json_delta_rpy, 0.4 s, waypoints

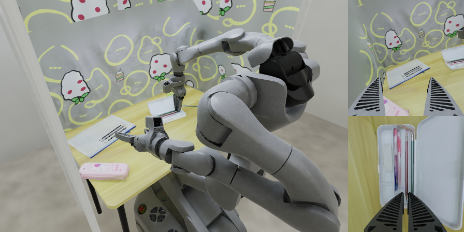R 594 -192 23, 0 0 -100, 98 -19 0, 11. L 370 254 204, 94 -2 -34, -12 -95 -28, 119. Camera -276 568 765, 63 -53 -56, -64 -77 0

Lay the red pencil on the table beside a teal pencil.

{"right": {"position": {"x": -0.4, "y": -0.2, "z": -4.9}, "rotation": {"roll": 0.0, "pitch": -0.1, "yaw": 0.0}}}
